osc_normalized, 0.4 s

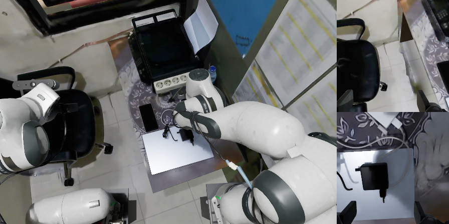R 342 -157 154, -18 -5 -98, 15 -99 3, 84. L 353 362 400, 48 0 -88, 0 -100 0, 89. Camera 12 -12 1135, 38 -2 -93, -6 -100 0

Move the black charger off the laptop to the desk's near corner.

[0.001, 0.063, -0.165, -0.020, 0.121, 0.029, -0.89, 0.000, 0.000, 0.000, 0.000, 0.000, 0.000, -1.00]
